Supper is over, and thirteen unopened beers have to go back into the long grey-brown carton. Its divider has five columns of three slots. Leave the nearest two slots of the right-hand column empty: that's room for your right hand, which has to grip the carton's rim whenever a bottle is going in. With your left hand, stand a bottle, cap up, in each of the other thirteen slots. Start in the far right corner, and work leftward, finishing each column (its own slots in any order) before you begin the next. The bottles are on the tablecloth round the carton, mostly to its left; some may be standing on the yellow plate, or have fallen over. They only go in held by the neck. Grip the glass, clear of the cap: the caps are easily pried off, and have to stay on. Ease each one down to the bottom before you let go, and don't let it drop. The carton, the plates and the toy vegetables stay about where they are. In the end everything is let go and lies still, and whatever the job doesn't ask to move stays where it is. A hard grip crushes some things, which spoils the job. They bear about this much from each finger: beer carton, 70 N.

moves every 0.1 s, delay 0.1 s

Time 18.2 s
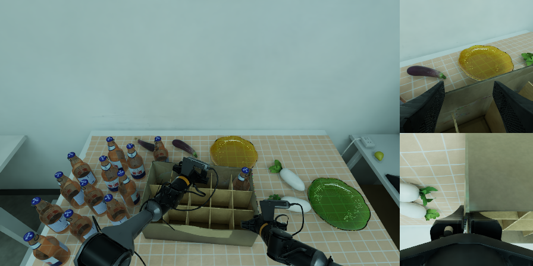C546 R553693332503577563400500505004 L496680381538539584591501458064

L421497527501482499500
L422496528501482499500
L424497528501483500500
L437501530501486500500
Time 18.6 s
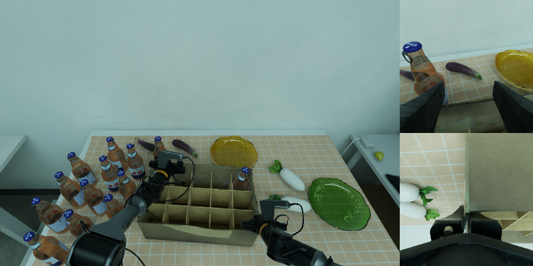C546 R553693332503577563400500505004 L470680391520537591598500478064

L449504532500489500500
L469506527500493500500
L483506521500496501500
L494504511
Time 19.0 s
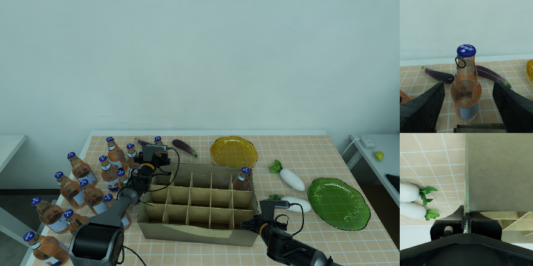C546 R553693332503577563400500505004 L454682401508537593600500491064

L498501506
L499498503
L499496503
L499496502
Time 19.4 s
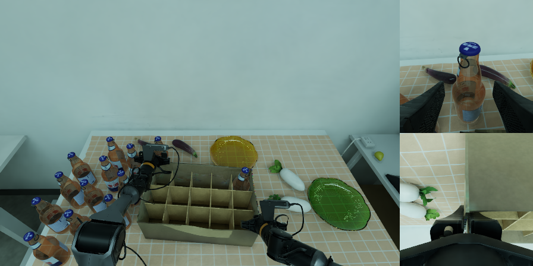C546 R553693332503577563400500505004 L453684402507537592600501491064

L499497502
hold
hold
hold
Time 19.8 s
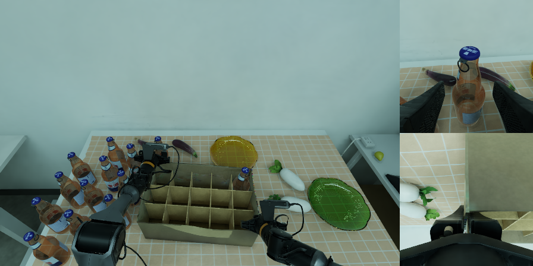C546 R553693332503577563400500505004 L453682403508536593600501491064

L499502500
L500502500
hold
hold
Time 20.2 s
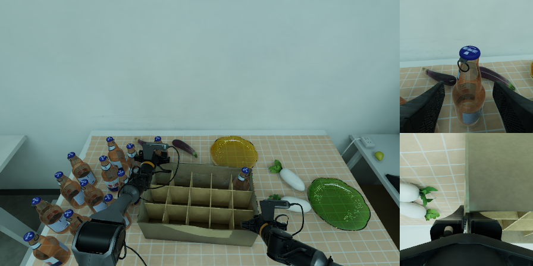C546 R553693332503577563400500505004 L453683403507537593600501491064

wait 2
L502503506500501499500
L505506512
L505509519
L505510523
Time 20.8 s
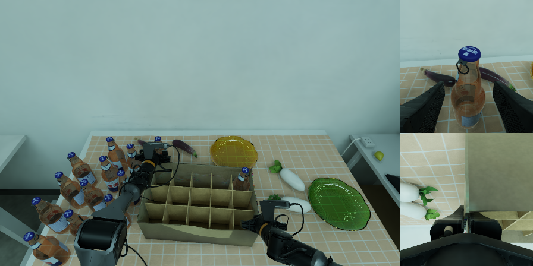C546 R553693332503577563400500505004 L454684405508537593600500491064

L504508521
L504506517
L503504511
L502502507
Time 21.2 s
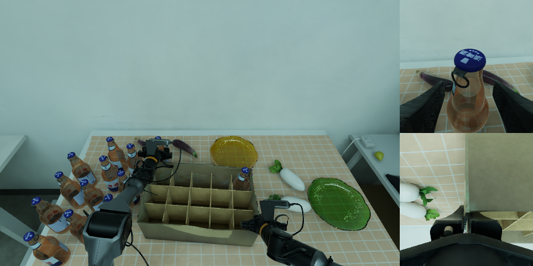C546 R553693332503577563400500505004 L454687412508537592600500491064

L502501503499500500460
L502500501499500500460
L502499500500501501460
L502499499500501501460
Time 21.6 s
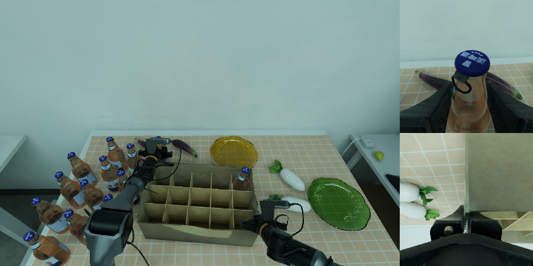C546 R553693332503577563400500505004 L454687414508538592600499492043

L502499499500501501460
L502499499500501501460
L502474502509501500490
L502448505517501499490
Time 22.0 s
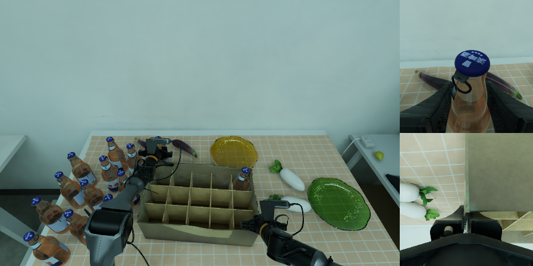C546 R553693332503577563400500505004 L454688414508538592600499492043

L502451505516501499490
L502455505515501499490
L502454505515500499490
L502454505515500499490
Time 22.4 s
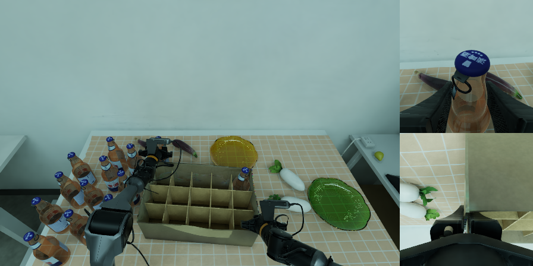C546 R553693332503577563400500505004 L455687414508538592600500491043

L501454505515500499490
L501454505515500498490
L507441502511501498490
L513428499507502499490
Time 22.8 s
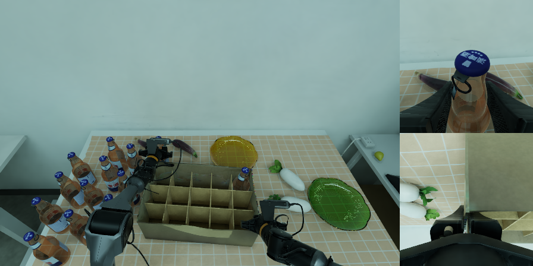C546 R553693332503577563400500505004 L455687414508537593600501491043

L528412496505505499490
L541398494507508498490
L553393491509510497490
L559395489510511496490
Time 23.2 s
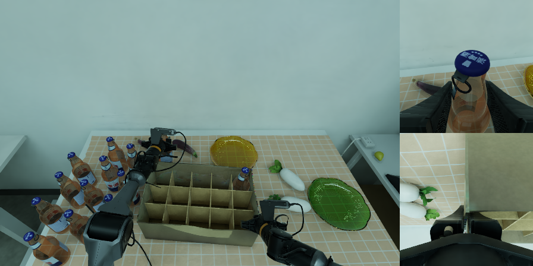C546 R553693332503577563400500505004 L463672413513542590599502485043

L564403483509512496490
L565412479508512496490
L566426470507513497490
L566438462506514497490
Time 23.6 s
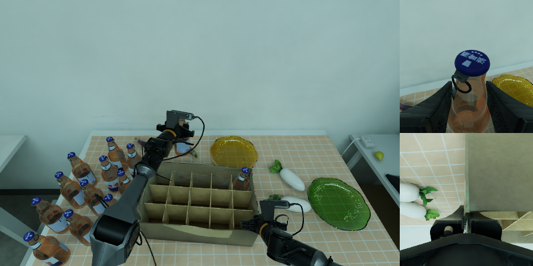C546 R553693332503577563400500505004 L485649410526539588596501471043

L564453451506514497490
L561460442506515497490
L556465435506515496490
L552469432506515496490
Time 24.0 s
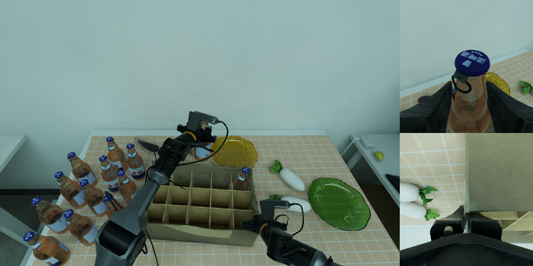C546 R553693332503577563400500505004 L507643395541541582589501455043

L543476439506514496490
L536482447506512495490
L523486466506508495490
L512489480505504495490
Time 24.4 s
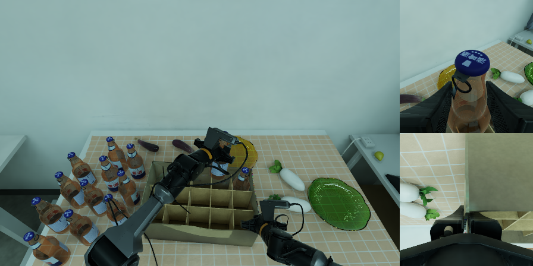C546 R553693332503577563400500505004 L523645374553543573581501441043

L504483492506501495490
L500476497507500494490
L499469499508500493490
L499466499508500493490
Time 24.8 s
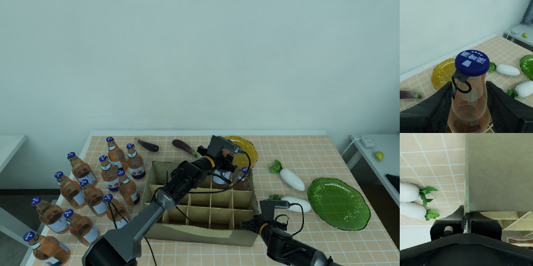C546 R553693332503577563400500505004 L524650371554546571579501439043

L498466499508500493490
L498467499507500494490
L499471499507500494490
L500479499505500496490
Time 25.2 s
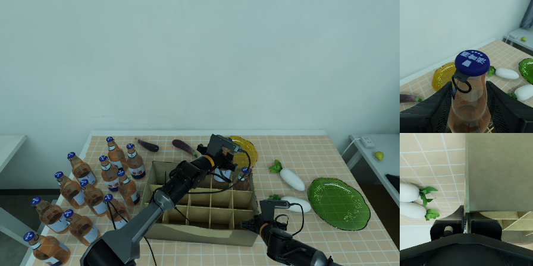C546 R553693332503577563400500505004 L524646371555542572579501439043

L500488500503500497490
L500496501
hold
L501503500
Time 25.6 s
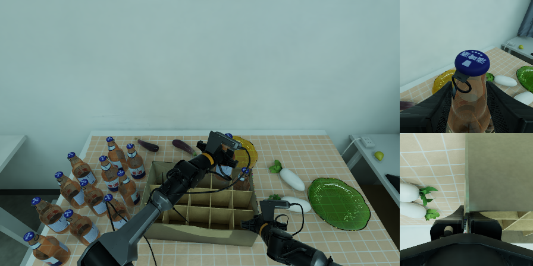C546 R553693332503577563400500505004 L524641371556536574579501439043

L501503500
L500503500
L500502501
L500502501
L500502500
L500502500
L500502500
hold
L501503500
L501505500
L501511500
L500517501
L500522501
L500524501
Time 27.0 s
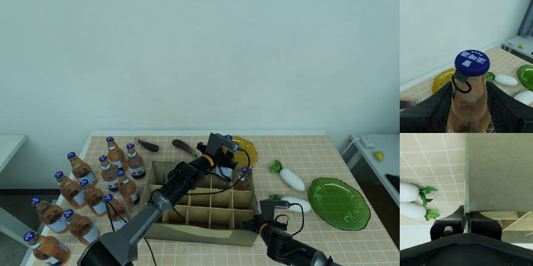C546 R553693332503577563400500505004 L524644371556537574579501439043

L500522501
L501520501
L501521500
L501524500
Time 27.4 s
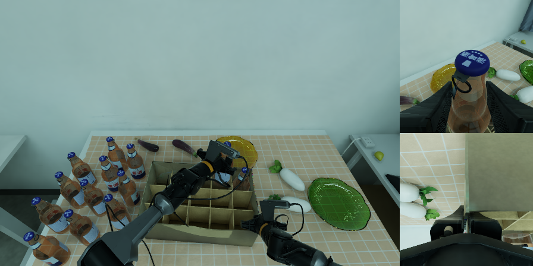C546 R553693332503577563400500505004 L524652371556538574579501439043

L501534501
L501543501
L502551501
L502556501
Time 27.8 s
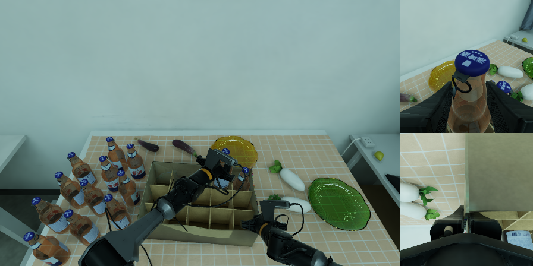C546 R553693332503577563400500505004 L524662371556536574580501440043

L502552501
L502545500
L502533500
L502523500
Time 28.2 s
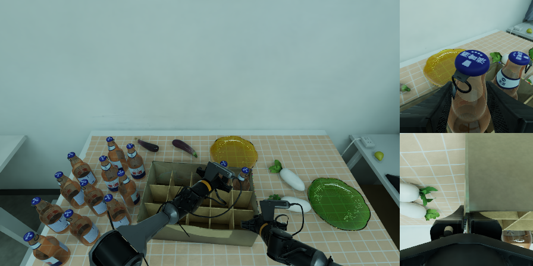C546 R553693332503577563400500505004 L524679371555538574580501440043

L501517499500500499490
L501514499
L500514498499500501490
L499514497
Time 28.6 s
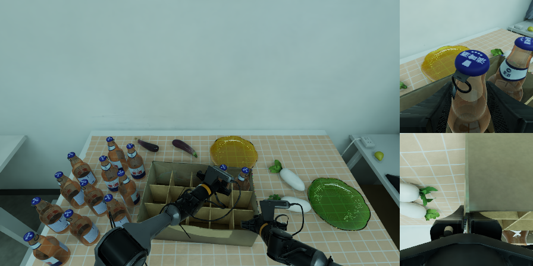C546 R553693332503577563400500505004 L524684372556538574580501440043

L499512497498500501522
L500509497498500501522
L500506497499500500518
L497533494492500506500
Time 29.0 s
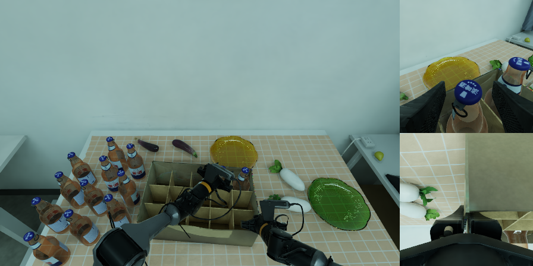C546 R553693332503577563400500505004 L525674373558525577580501440063

L496561492485500511500
L496569492483500513500
L496563492485501512500
L493547488487501510500
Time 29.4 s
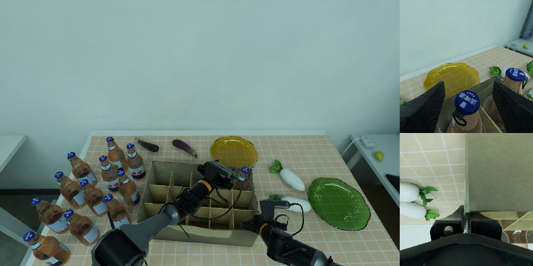C546 R553693332503577563400500505004 L525676373558527577580500440063

L490525485491501507500
L486501480496500503500
L482484476
L472480474500499500500
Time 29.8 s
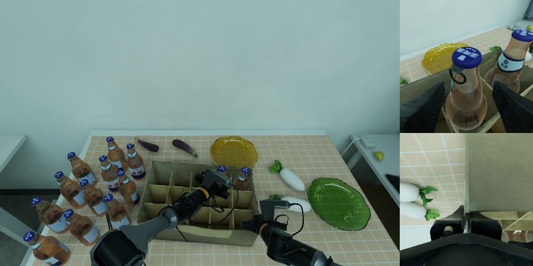C546 R553693332503577563400500505004 L522684368556538574580500440063

L463484475500497501500
L447495473499494501500
L433501471499492502500
L424505469499489501500
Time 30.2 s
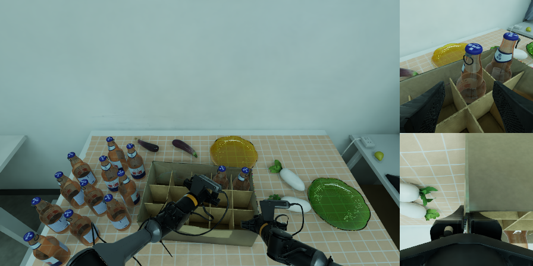C546 R553693332503577563400500505004 L509679358553538576582501442063

L422505469500487500500
L423502466501486499500
L424499463501486500500
L422496464501483500500
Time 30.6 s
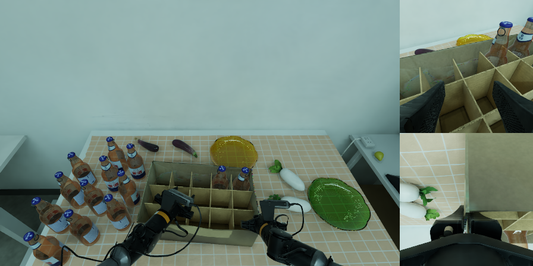C546 R553693332503577563400500505004 L483681347542538582589501454063

L421497466500480500500
L419500469499477501500
L417502471498474501500
L418505475497470500500
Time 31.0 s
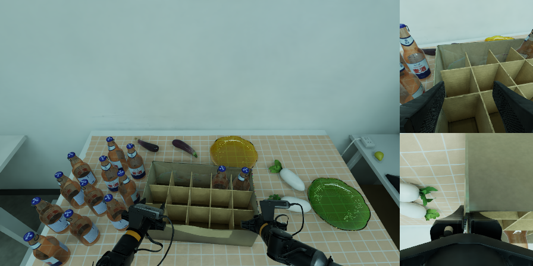C546 R553693332503577563400500505004 L457678336521536591597501477063

L419507478497469500500
L429510485498472500500
L440512491498475500500
L460512499499484500500
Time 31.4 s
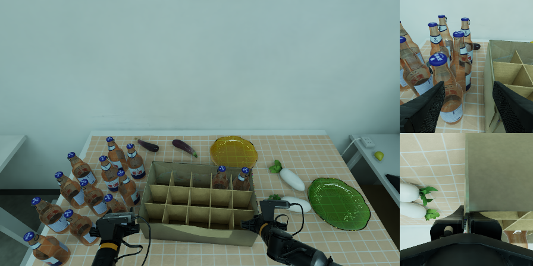C546 R553693332503577563400500505004 L431679330490536593599501511063

L475511505499490500500
L488508505499496500500
L494505503
L496503500
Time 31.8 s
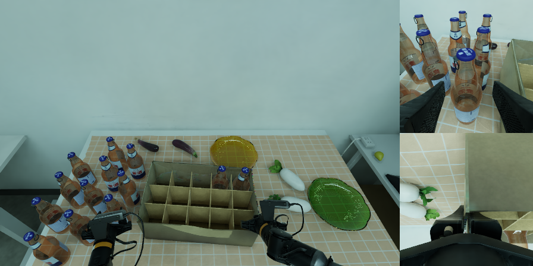C546 R553693332503577563400500505004 L424681331480536591598501521063

L497503500
L498503500
L498503500
L498503499
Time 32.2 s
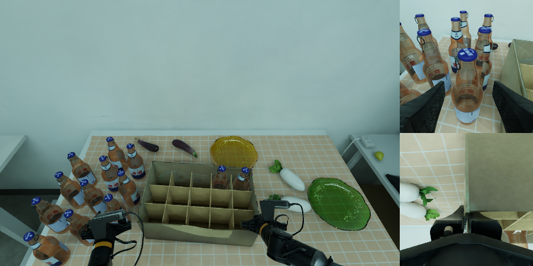C546 R553693332503577563400500505004 L423681332479536591598501522063

L499502499
hold
hold
hold
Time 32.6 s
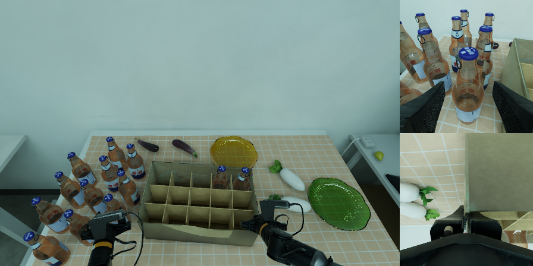C546 R553693332503577563400500505004 L423682332479537591598501522063

hold
L498501507501500500500
L496502515503499500500
L495504523503499500500
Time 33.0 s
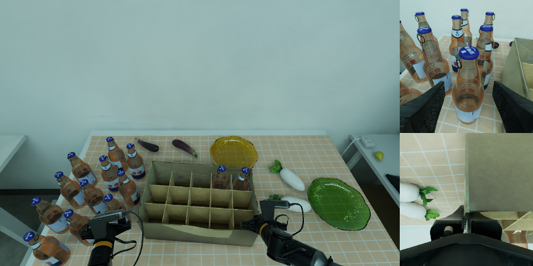C546 R553693332503577563400500505004 L423682333479537591598501522063

L494505527503499500500
L494504524
L496500522503500500500
L497495517503500500500
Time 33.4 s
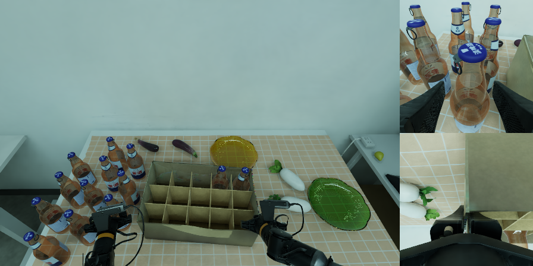C546 R553693332503577563400500505004 L420688339478538590597501523063

L498492512504500500500
L499492508503501501460
L500492505503501501460
L500492504503500501460
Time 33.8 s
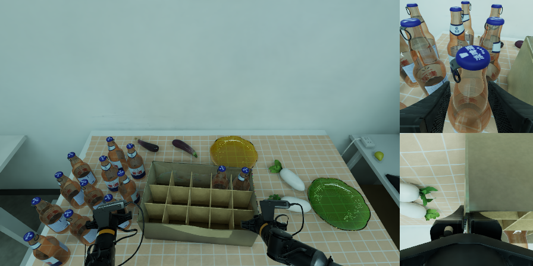C546 R553693332503577563400500505004 L420688342479538590597501523046

L500492504503500500460
L499492504503500500460
L499492503502500500460
L499478507508500501490
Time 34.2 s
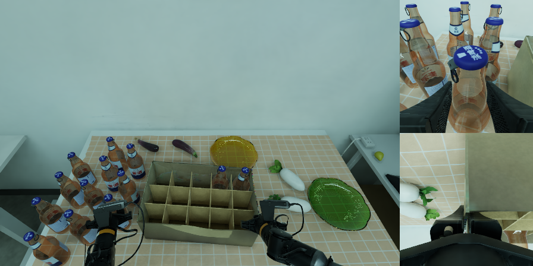C546 R553693332503577563400500505004 L420688342479538590597501523043

L499464510514500502490
L500466509513500503490
L499467509512500503490
L499467508512500503490
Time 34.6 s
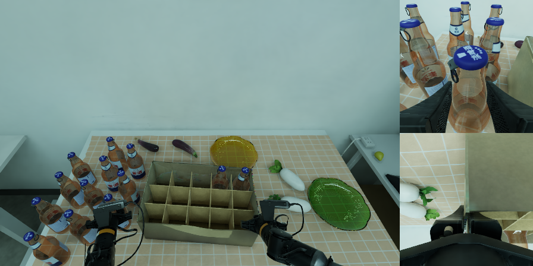C546 R553693332503577563400500505004 L420688342478538590597501523043

L499468508512501502490
L499468508512501502490
L500467508512501502490
L499450506509500502490
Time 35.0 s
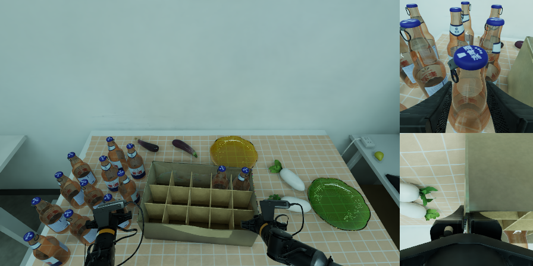C546 R553693332503577563400500505004 L420688342479538590597500523043

L498433502505499502490
L498417499503499501490
L498412496501499501490
L505411495501501501490
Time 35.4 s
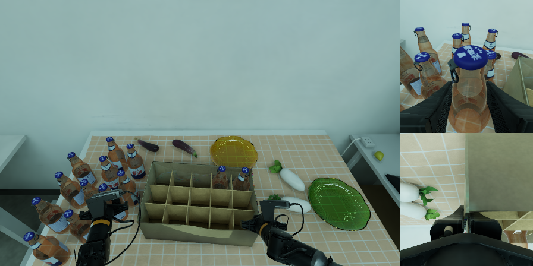C546 R553693332503577563400500505004 L419670344478536591597500524043

L511411495502503501490
L523420497503507501490
L533428499503511501490
L549443502503517500490
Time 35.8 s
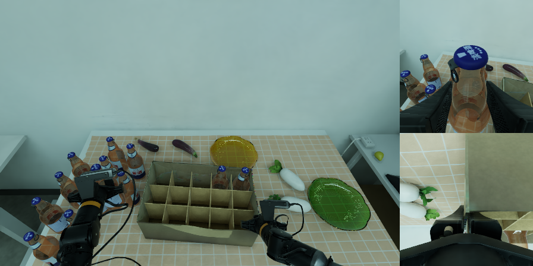C546 R553693332503577563400500505004 L424645345482536592598500519043

L561455504502521500490
L573471507501525500490
L580480508501527500490
L583487508502526500490
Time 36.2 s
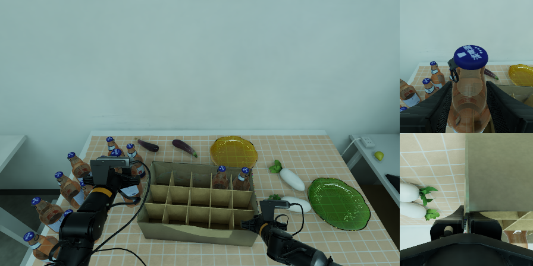C546 R553693332503577563400500505004 L445632347505536593600501494043

L583490508503526499490
L584491507504524499490
L582489507506523499490
L583487505506521498490
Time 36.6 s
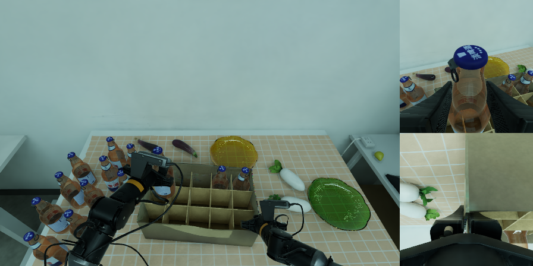C546 R553693332503577563400500505004 L474635349533539586593500464043

L582484504507520497490
L582486502506519497490
L580488500505517497490
L570493499505514498490
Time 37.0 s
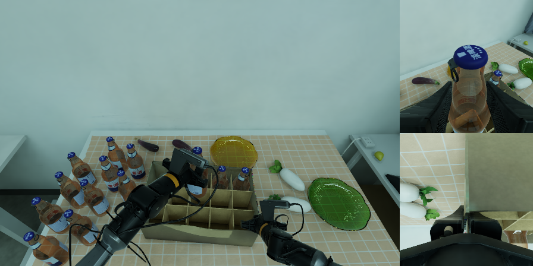C546 R553693332503577563400500505004 L502637351552539576582500443043

L559496497504512498490
L537498498504508498490
L520498498504504498490
L507490498505502497490
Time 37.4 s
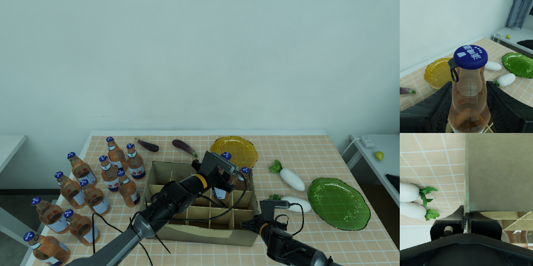C546 R553693332503577563400500505004 L522644351561542567574500433043

L500483498505500496490
L498481498505500496490
L498481498505500497490
L498481497505500497490
